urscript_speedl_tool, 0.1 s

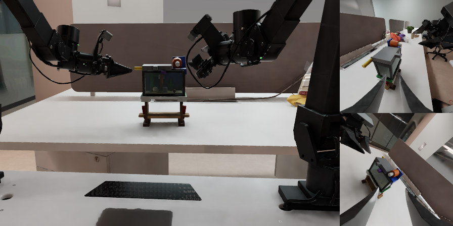R 79 43 862, -58 11 80, 63 -57 53, 58. L -129 82 907, 93 18 31, 31 2 -95, 29. Camera 264, 0 23 97, 100 0 0

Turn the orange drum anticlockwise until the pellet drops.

speedl(in_tool([-0.068, 0.000, -0.022, 0.42, 0.11, 0.96]), a=5) # right
rq_move(80) # right
speedl(in_tool([0.000, 0.000, 0.000, 0.00, 0.00, 0.00]), a=5) # left
rq_move(168) # left
